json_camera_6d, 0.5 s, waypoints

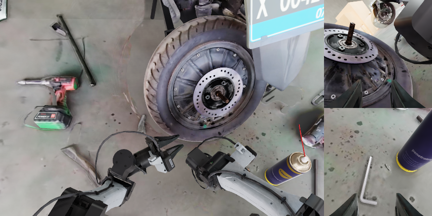R 269 198 790, 67 -3 74, 62 57 -54, 41. L 49 108 738, 89 -42 16, 39 90 20, 32. Camera 892, 0 -48 -87
{"right": {"position": [0.269, 0.198, 0.790], "rotation": [0.404, -0.824, -0.396, 0.621, 0.565, -0.543], "gripper": 0.041}, "left": {"position": [0.049, 0.108, 0.738], "rotation": [0.230, 0.115, -0.966, 0.386, 0.901, 0.199], "gripper": 0.032}}

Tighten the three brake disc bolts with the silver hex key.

{"done": true}
